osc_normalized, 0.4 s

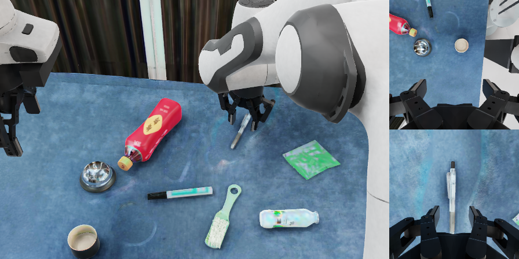R 639 -104 43, -1 -1 -100, -36 -93 1, 46. L 330 260 314, -1 0 -100, -100 -3 1, 85. Camera -114 -40 815, 68 5 -73, 7 -100 0

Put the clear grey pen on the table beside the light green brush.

[-0.001, 0.003, 0.004, 0.000, 0.000, 0.000, -0.08, 0.000, 0.000, 0.000, 0.000, 0.000, 0.000, -1.00]
